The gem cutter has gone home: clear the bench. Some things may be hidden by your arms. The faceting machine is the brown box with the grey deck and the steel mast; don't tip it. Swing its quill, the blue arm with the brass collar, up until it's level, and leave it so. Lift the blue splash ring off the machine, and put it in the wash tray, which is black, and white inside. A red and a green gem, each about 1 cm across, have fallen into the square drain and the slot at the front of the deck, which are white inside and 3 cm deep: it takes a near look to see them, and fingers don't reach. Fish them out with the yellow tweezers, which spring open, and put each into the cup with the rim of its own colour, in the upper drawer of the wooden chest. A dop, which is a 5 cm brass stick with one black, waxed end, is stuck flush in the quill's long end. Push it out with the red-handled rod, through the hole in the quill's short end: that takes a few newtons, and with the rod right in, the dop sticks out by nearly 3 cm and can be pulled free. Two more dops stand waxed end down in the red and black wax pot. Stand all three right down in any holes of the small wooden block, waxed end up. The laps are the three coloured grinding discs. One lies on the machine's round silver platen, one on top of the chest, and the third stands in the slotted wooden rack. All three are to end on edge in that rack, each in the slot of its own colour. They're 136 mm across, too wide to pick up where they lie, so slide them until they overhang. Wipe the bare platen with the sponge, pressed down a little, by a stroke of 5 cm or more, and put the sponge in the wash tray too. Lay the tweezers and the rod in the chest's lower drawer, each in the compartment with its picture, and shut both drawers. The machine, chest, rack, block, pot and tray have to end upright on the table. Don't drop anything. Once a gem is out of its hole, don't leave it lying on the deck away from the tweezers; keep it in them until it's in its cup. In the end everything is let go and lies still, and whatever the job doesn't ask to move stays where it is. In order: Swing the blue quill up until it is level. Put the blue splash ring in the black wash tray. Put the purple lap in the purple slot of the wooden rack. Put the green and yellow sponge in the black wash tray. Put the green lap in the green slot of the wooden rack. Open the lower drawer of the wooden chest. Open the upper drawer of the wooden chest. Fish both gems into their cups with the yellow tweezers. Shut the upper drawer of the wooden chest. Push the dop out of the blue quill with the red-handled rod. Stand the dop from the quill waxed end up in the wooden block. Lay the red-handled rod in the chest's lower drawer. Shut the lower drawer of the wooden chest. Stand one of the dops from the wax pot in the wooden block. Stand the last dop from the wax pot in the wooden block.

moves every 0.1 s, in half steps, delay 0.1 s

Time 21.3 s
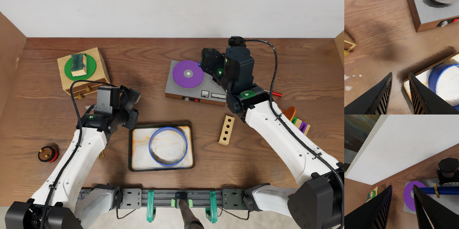C570 R533636354473539588580561498042 L464676315520586546592501460033

R466500553509456418500 L395450603508474498508
R466504553509456418500 L393450604508472498506
R467508552510456420495 L392450602508472498508
R465514551509456418505 L390450603510470497506
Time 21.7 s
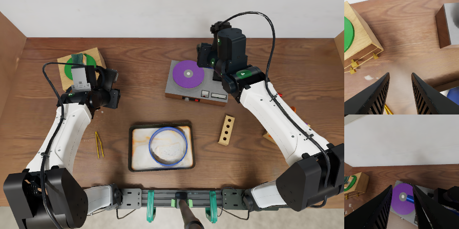C570 R529637362474552581596520519040 L444670333510585552598501479044

R463522552509456418500 L386450603510468497508
R466526553510458417500 L386452603508464498506
R470536553510460415506 L383452602508462498508
R474540551508460416500 L379452602508460498506
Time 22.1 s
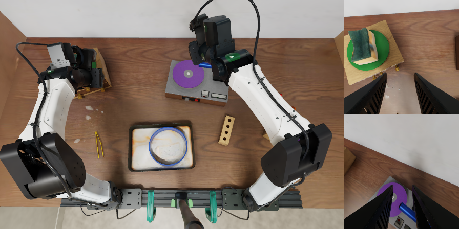C570 R524640367477560576591487539038 L428665348502583555600501493053

R476552550507460414505 L377456594506458499508
R478560551507460414500 L380460586506458499505
R478576551505460415500 L404480563504464498505
R480588550504462413500 L424496544502470499500
